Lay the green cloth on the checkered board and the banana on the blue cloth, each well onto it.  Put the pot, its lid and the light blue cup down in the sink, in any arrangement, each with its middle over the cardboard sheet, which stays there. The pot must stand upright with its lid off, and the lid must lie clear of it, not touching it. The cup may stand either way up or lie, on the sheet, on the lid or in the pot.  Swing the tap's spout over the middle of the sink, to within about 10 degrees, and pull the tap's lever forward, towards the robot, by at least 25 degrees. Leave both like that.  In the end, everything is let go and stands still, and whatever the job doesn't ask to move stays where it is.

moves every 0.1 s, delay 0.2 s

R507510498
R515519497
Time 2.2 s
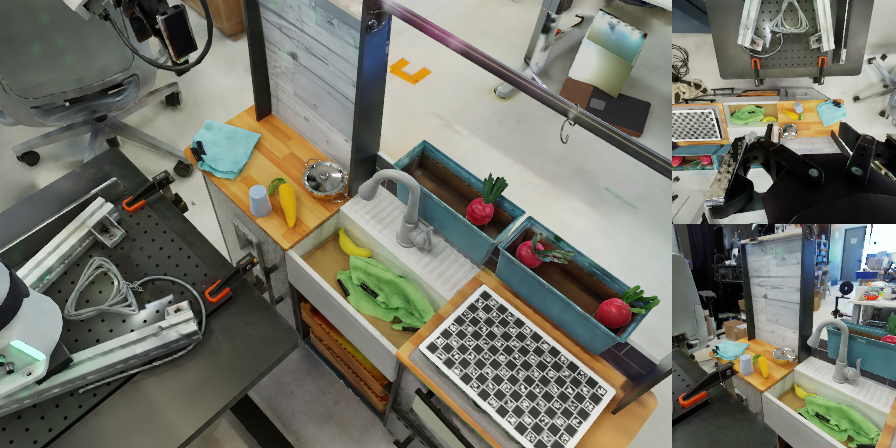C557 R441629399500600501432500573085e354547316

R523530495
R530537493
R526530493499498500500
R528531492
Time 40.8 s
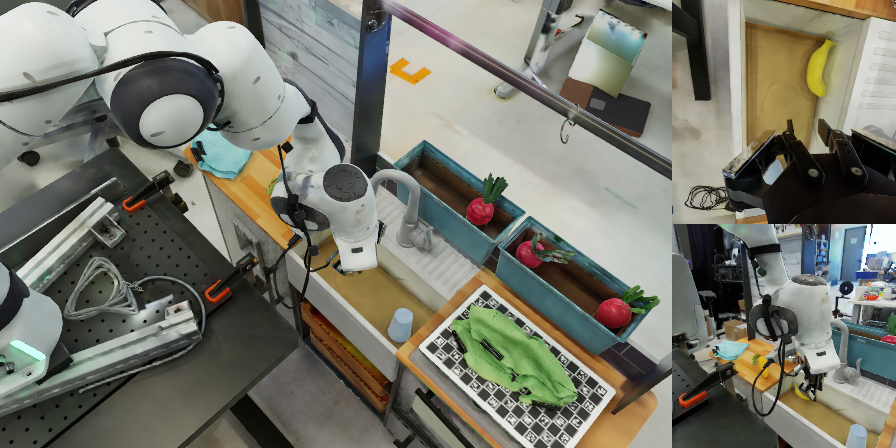C557 R511763400514597518564477574036e445608371

R494506509507504496500
R496510506506504496500
R496513506505504497500
R497515504504504498500
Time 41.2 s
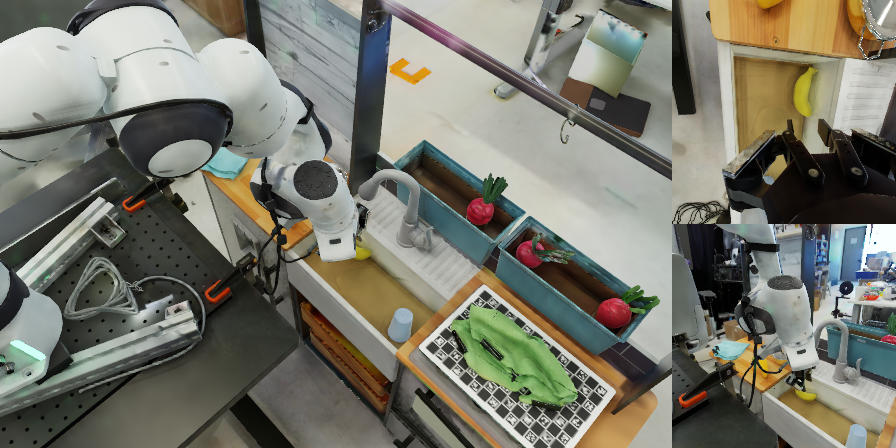C557 R506761408520595525563468570036e448609364

R499515502504503498500
R501514502503503498500
R501514500503503498500
R502514498503503499500
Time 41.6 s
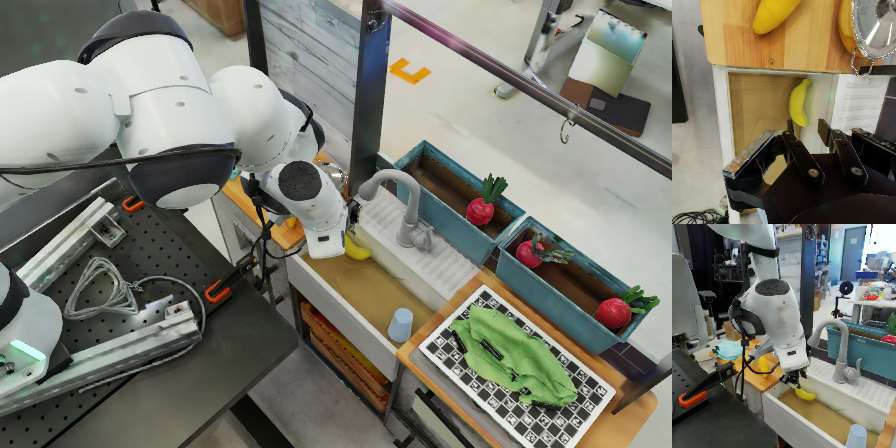C557 R503762412523593528564464568036e451613358

R502514498503503499500
R502514496502503499500
R504513493
R505513491
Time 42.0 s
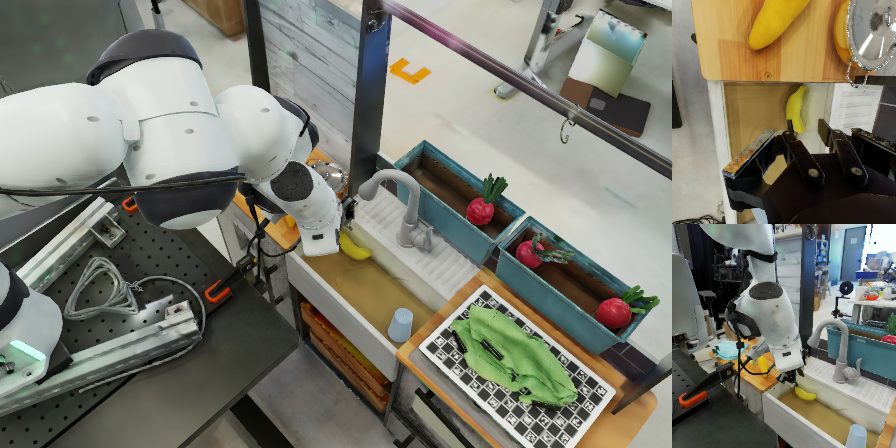C557 R502763415525592530563461567036e452616355

R506512490
R506512490
R506512490
R506511491
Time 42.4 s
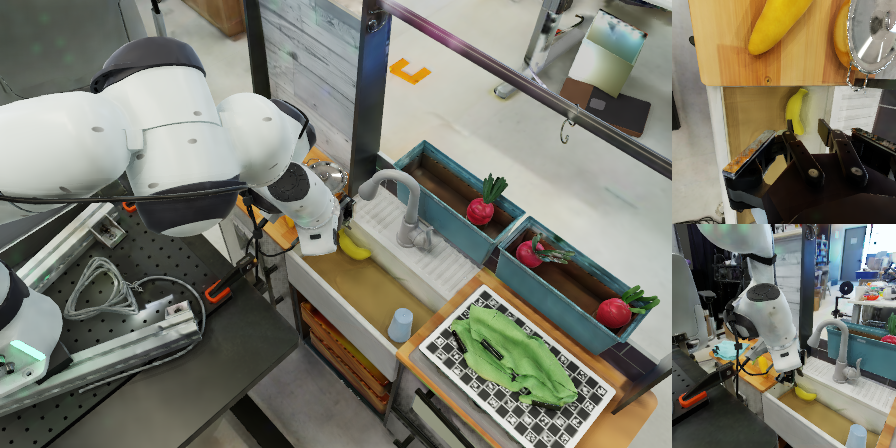C557 R501763415525592530563461566036e453618353

R506509495
R505505499
R503502502
R501500503
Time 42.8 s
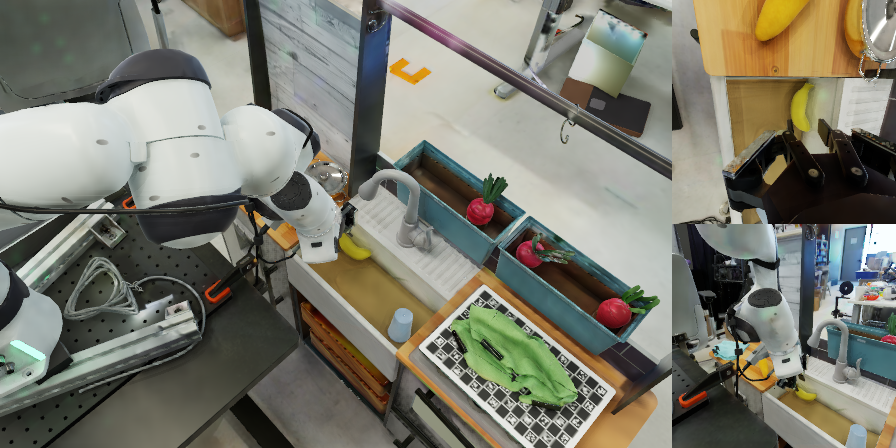C557 R503766412525592530565461565036e453620351

R500499502
hold
hold
hold
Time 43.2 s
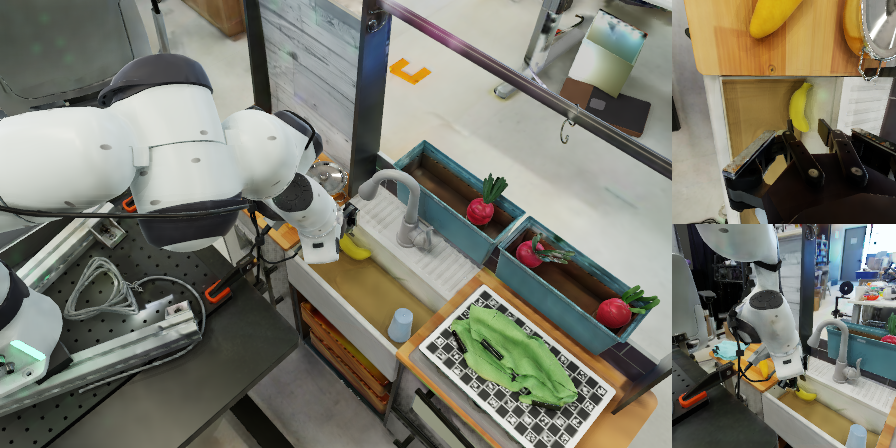C557 R503766413526592531565460565036e453621351

R502506504501499499500
R505513508502499498500
R508524512503500497500
R510531513503501497500
R510531512504502498500
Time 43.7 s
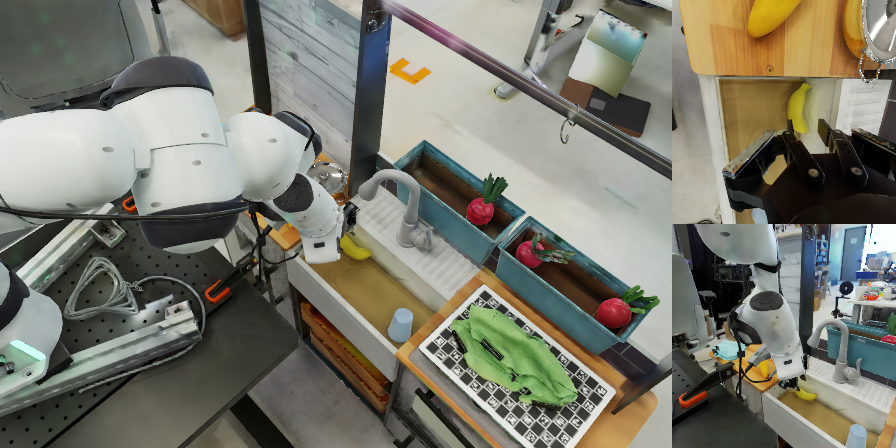C557 R504768414527591532563459566036e453624351

R509530508503502498500
R508526506502502499500
R507522504
R506515504
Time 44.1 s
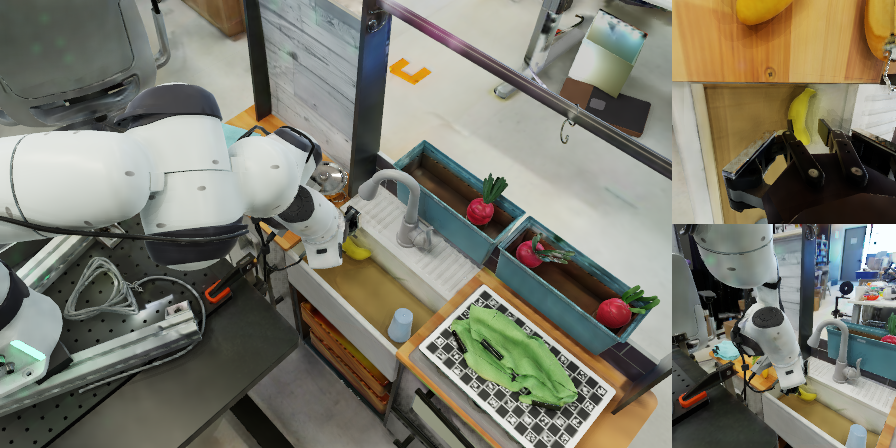C557 R505776417528590534562456565036e453633352

R504513504
R503511504
R502512504
R501512504
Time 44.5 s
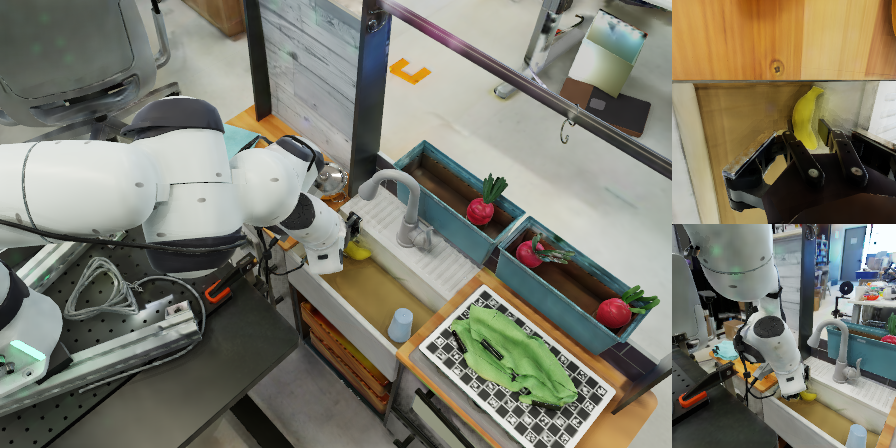C557 R507780417529590534563455564036e452638352

R501512503
R501510503
R501507503
R500506503501499500494
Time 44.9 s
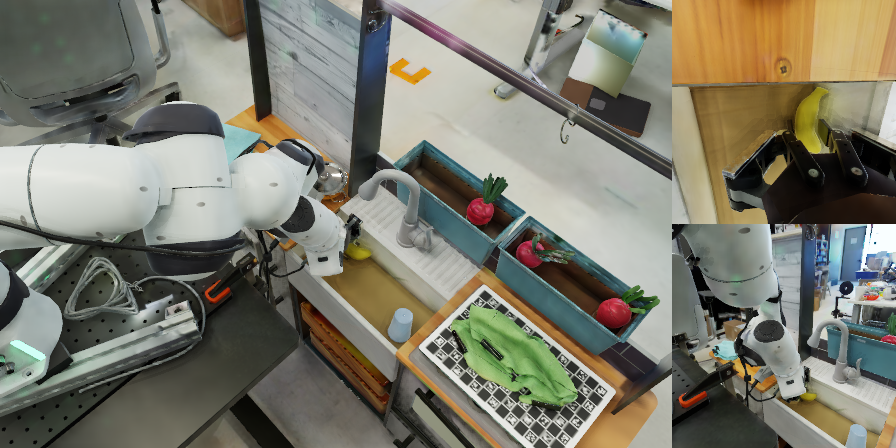C557 R507782417530589533563455564036e451640353

R499506502501499501494
R499506502e499499505
R499504501e499498506
R498504501
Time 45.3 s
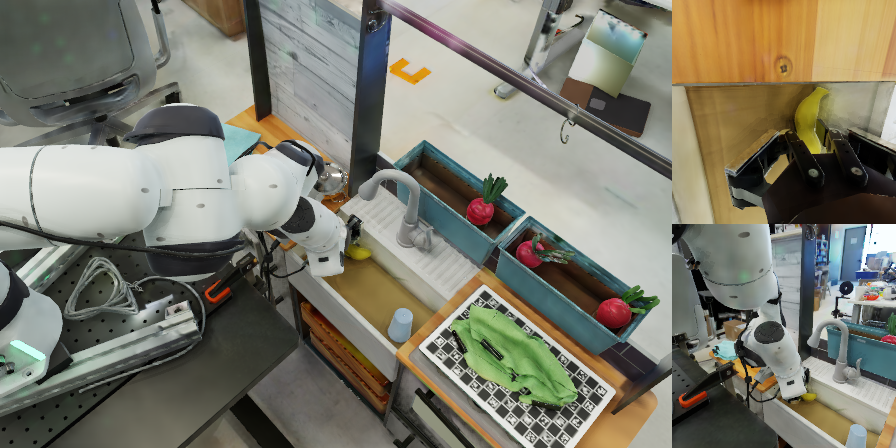C557 R508783417530589534562454564030e451641353

R497504500
R497504500
R497504500
R497504500
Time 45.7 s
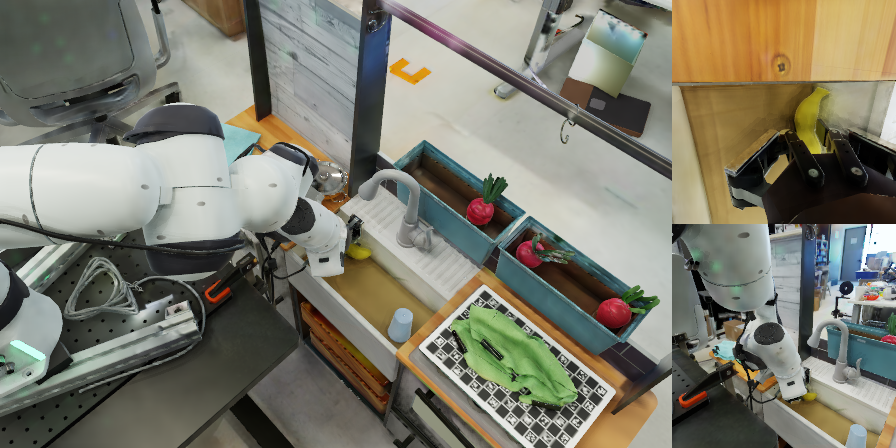C557 R508783418531589534562454563030e451641353

R497504500
R497505500
R497506500
R497506500500500502470
R497506500500500502470
R497506500500500502472
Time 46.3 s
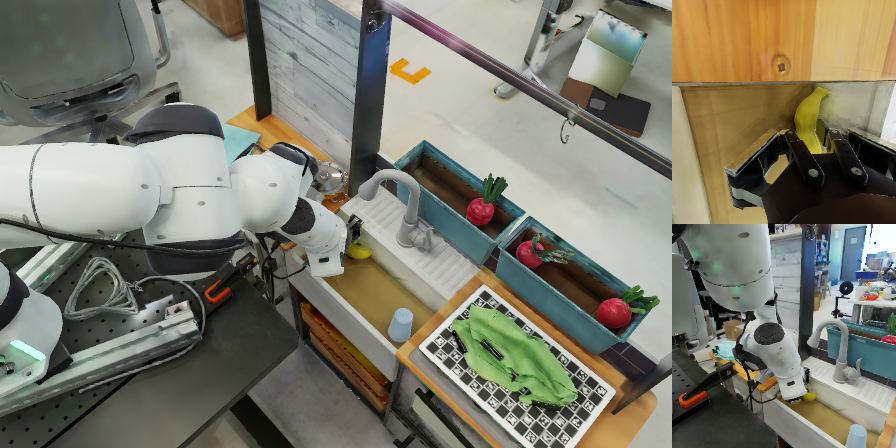C557 R508783418531589534562454563029e451641353

R497506500500500502473
R497506500500500502474
R497506500500500502474
R497505500
R497505500
R497506500
R497506500
R497505500
R497505500
R497505500
R497505500
R497505500
R497505500
R497505500
R497506500
R495499498
R493492496
R489480493500498502490
R486469490499497502490
R482450486499493502490
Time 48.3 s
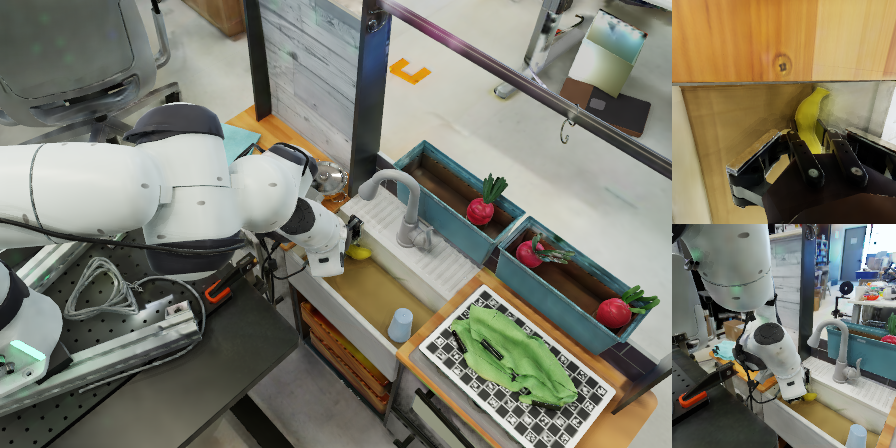C557 R507783418531589534562454564027e451639352

R480433482498489502490
R476419479497484502490e507404476
R477433480497487503490
R471430477497485504490
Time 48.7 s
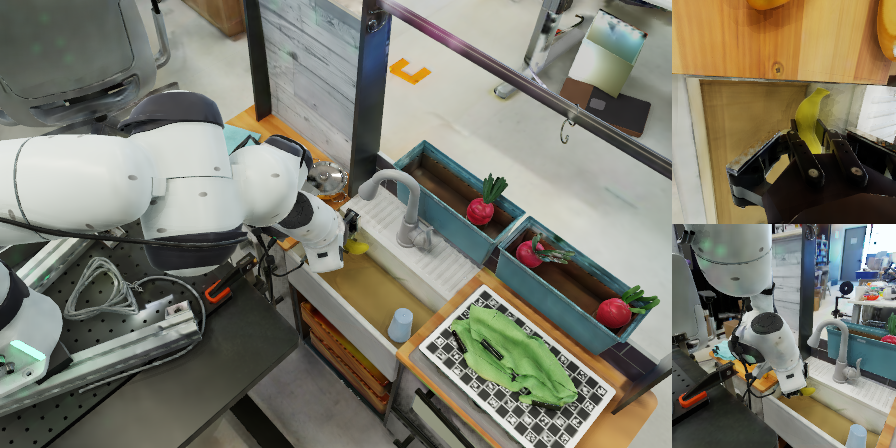C557 R506774417529589536557454568027e453632350

R460432482495482505490
R451429488494478504490
R457445489495483504490
R456459497495485503490
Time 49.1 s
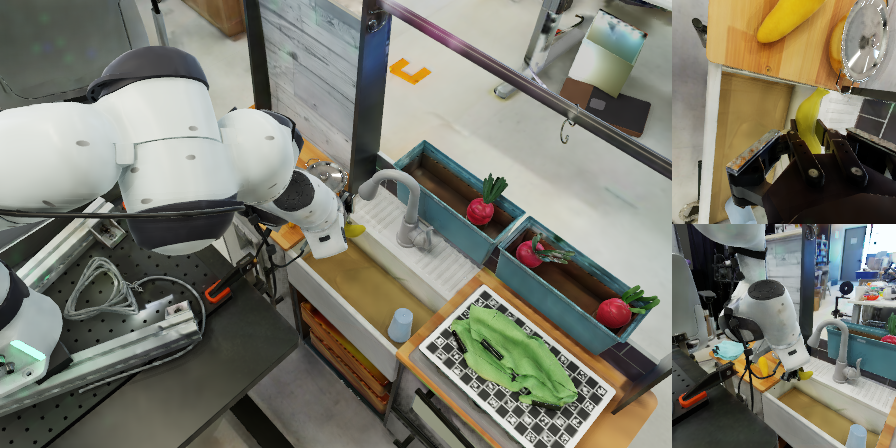C557 R500754416522589539544455578027e453611347

R455474505495486503490
R452482515495485502490
R461486512495488501490
R464488514495489501490
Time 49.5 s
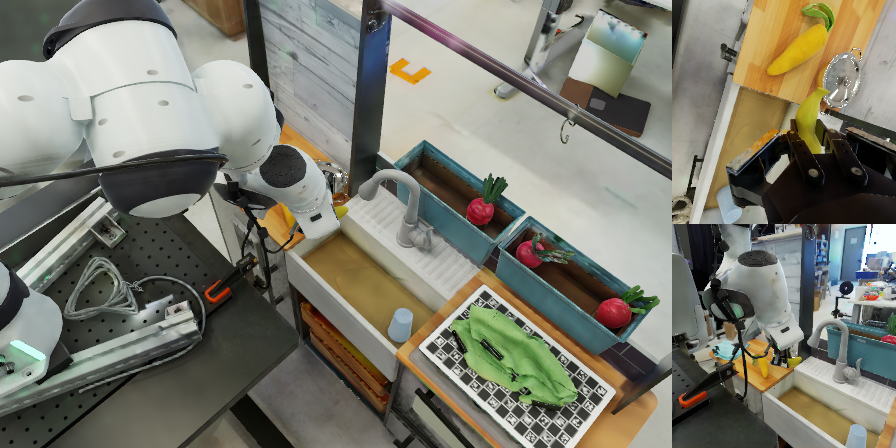C557 R491746419516591539535458584027e450599348

R466489514495489501490
R464489516495488501490
R470489511496491501490
R469489512495490501490
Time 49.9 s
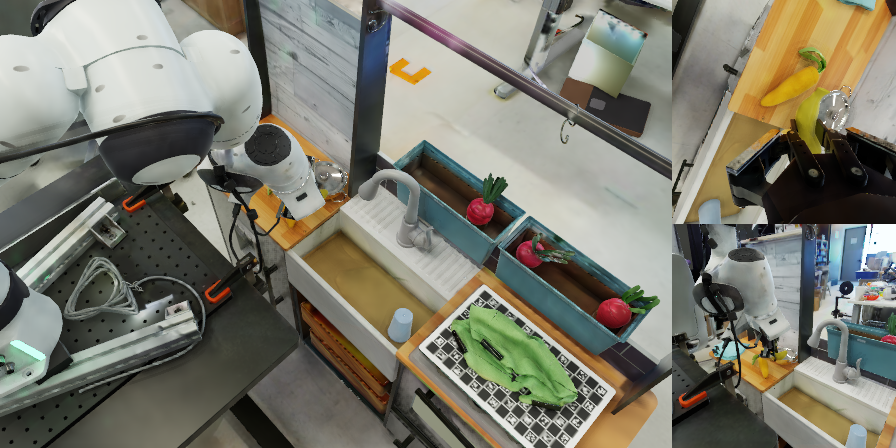C557 R480745430510591539523460588027e447596357

R468489513495490501490
R465489516495489501490
R472488512496492500490
R471489513496492500490
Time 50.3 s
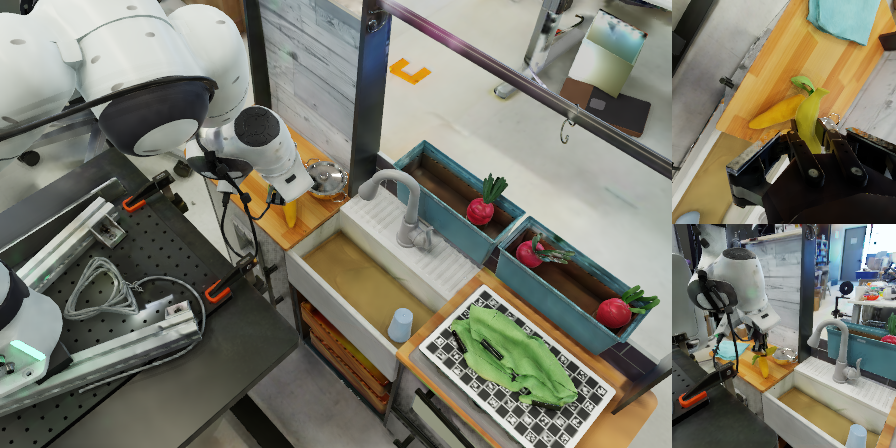C557 R471744438505592538513461591027e443594364

R470489514495491501490
R468490517495490501490
R475489513495492501490
R475489517496493501490
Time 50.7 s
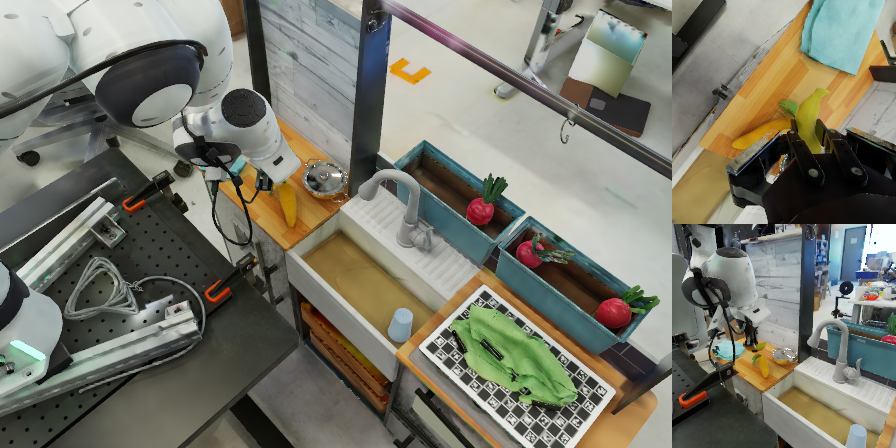C557 R461744446501593537503463593027e439593372

R474490518496492501490
R471491522496491501490
R477491516496494501490
R475491518496494500490
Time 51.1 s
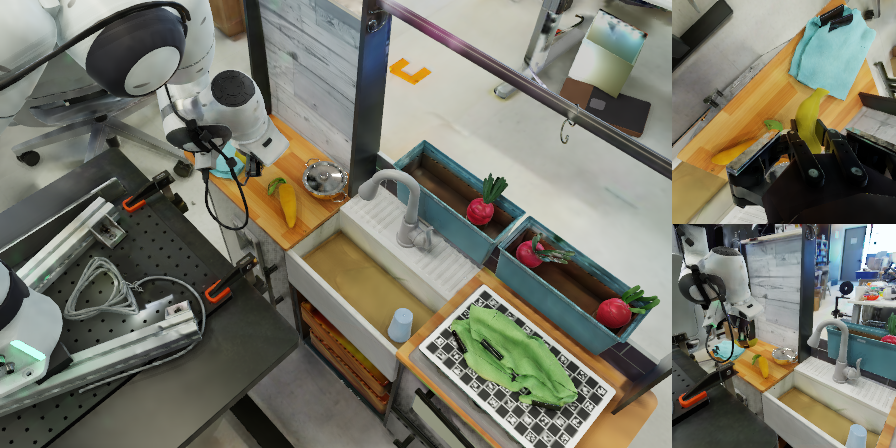C557 R454743453497594535494465593027e434591379

R474491519496493501490
R470491523496491501490
R477491518497494501490
R477492519497493500490
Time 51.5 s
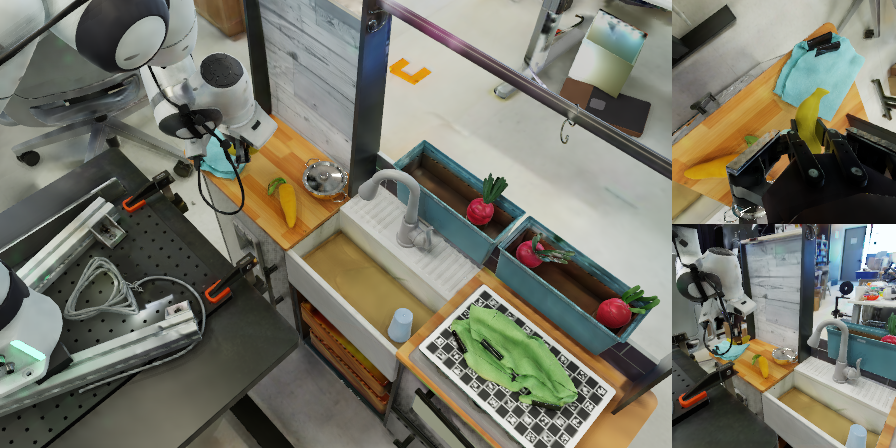C557 R445744461494594533485467593027e427591386

R475493520496492501490
R472495523496490501490
R478495519496493500490
R484507515497492500490
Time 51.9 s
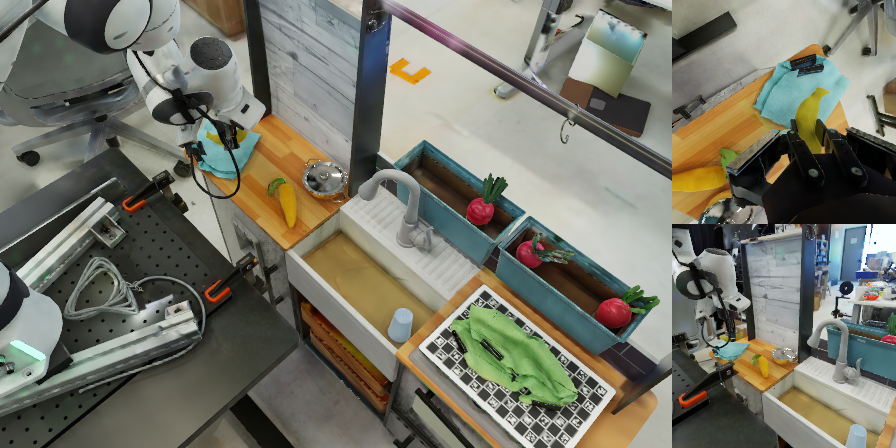C557 R435743471490595530474468591027e420591393

R489517510496492500490
R493524507496492501490
R497527506497492501490
R499521505498494500490
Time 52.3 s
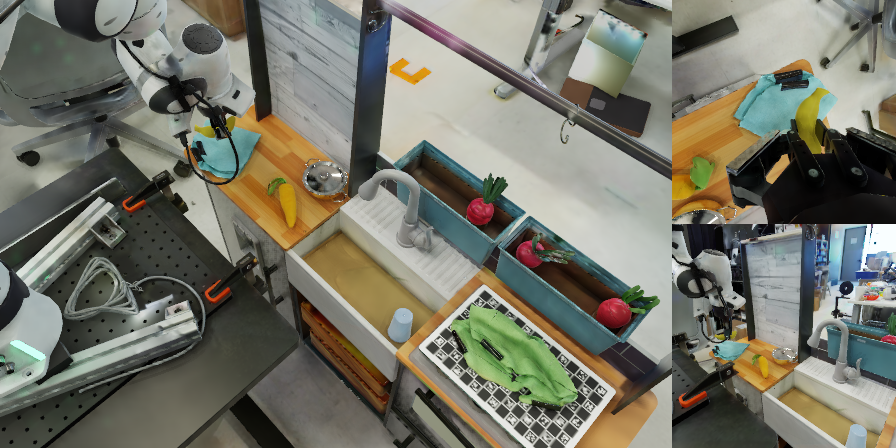C557 R429746476487595527465470589027e416594398

R501518503498496500490
R502515501498497500490
R503512500
R503511500
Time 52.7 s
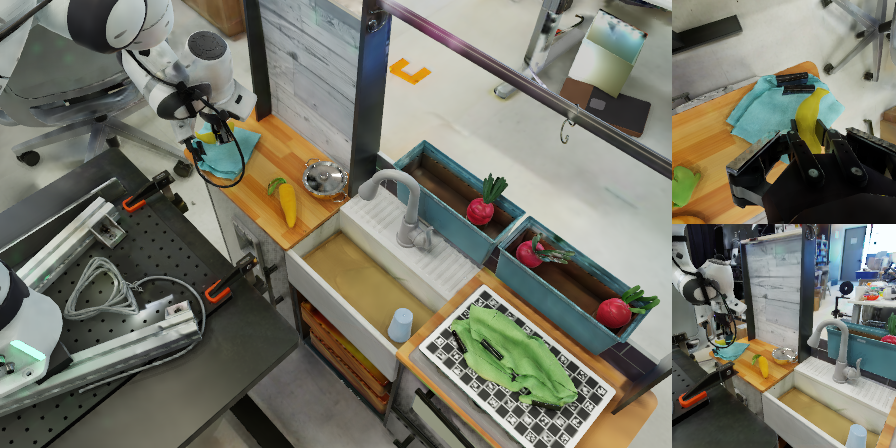C557 R428752478485596525461471588027e416599400

R503510499
R502509498
R502509498499498500490
R502508498
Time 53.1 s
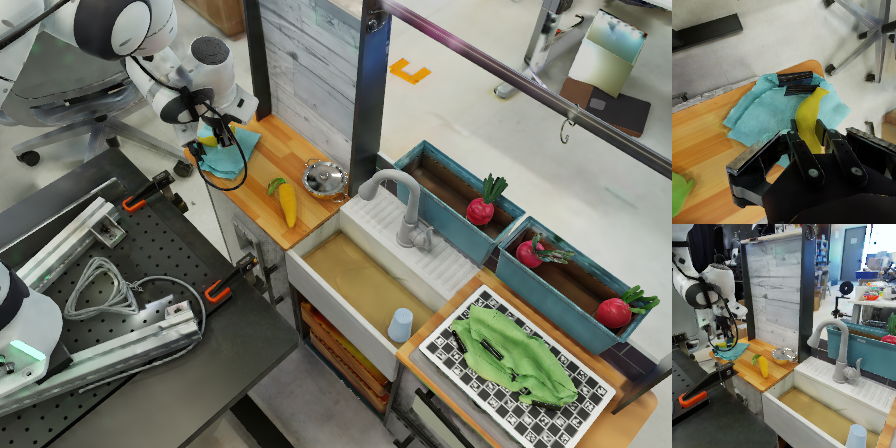C557 R429755478485596525461471587027e416602401

R503505498499498500516
R503502498499499500516
R503500498499499500516
R503500497499499500508
